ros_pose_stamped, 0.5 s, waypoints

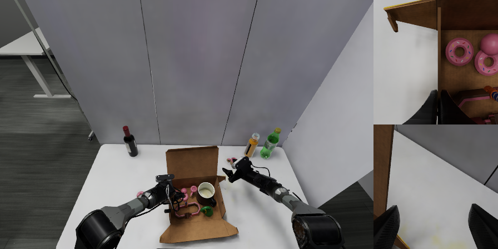R 453 -175 161, 70 54 -47, 65 -75 11, 67. L 303 122 92, 26 3 -97, 14 -99 0, 3. Camera -46 32 945, 71 2 -71, 3 -100 1
right_pose: {position: {x: 0.4529, y: -0.1746, z: 0.1605}, orientation: {x: -0.793, y: -0.327, z: -0.495, w: 0.137}}
right_gripper: {position: 0.0671}
left_pose: {position: {x: 0.3030, y: 0.1222, z: 0.0923}, orientation: {x: -0.989, y: -0.068, z: -0.131, w: 0.007}}
left_gripper: {position: 0.0025}

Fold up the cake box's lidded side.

right_pose: {position: {x: 0.4376, y: -0.1109, z: 0.1423}, orientation: {x: -0.747, y: -0.434, z: -0.448, w: 0.230}}
right_gripper: {position: 0.0663}
left_pose: {position: {x: 0.3029, y: 0.1245, z: 0.0923}, orientation: {x: -0.989, y: -0.065, z: -0.130, w: 0.010}}
left_gripper: {position: 0.0000}
